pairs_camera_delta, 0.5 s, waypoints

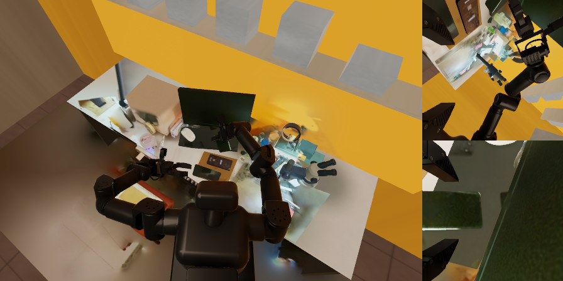R 76 -8 1527, -9 19 98, 97 -21 13, 108. L -107 175 1278, 99 11 -7, -9 22 -97, 108. Camera 1334, -1 -53 -85

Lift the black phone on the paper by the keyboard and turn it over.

R: position x=+1 y=+16 z=+23 rotation rx=-0.3 ry=+0.3 rz=-0.1 | L: position x=+0 y=+0 z=+0 rotation rx=+0.0 ry=+0.0 rz=+0.1 grip=-1
